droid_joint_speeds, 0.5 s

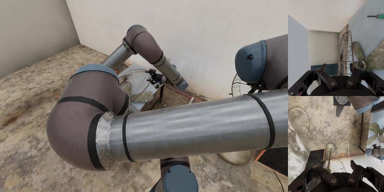R joints 46 -126 111 -93 -71 -41, 368 -360 1234, 45 1 -89, 0 100 1, 88. L joints 65 -36 86 -69 -40 105, 563 415 798, -24 95 -20, 5 -20 -98, 87. Camera -160 -294 1580, 48 50 -72, 72 -70 0

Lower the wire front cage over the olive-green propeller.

[0.00, 0.00, 0.00, 0.00, 0.00, 0.00, 0.00, -0.02, 0.61, -0.49, -0.16, 0.08, 0.05, 0.01]
